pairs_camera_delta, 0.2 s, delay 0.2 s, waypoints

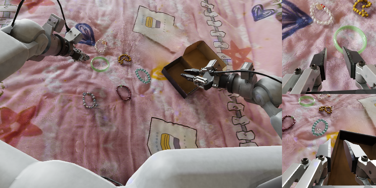R 165 -78 916, -76 -23 61, 57 -68 46, 24. L -217 -146 942, 29 4 96, 79 56 -26, 26. Camera 873, 18 -45 -87

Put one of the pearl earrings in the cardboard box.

R: position x=-94 y=-56 z=+44 rotation rx=-2.5 ry=+3.6 rz=-13.8 grip=-4 | L: position x=-54 y=+20 z=-113 rotation rx=+3.4 ry=-1.4 rz=-2.0 grip=+26
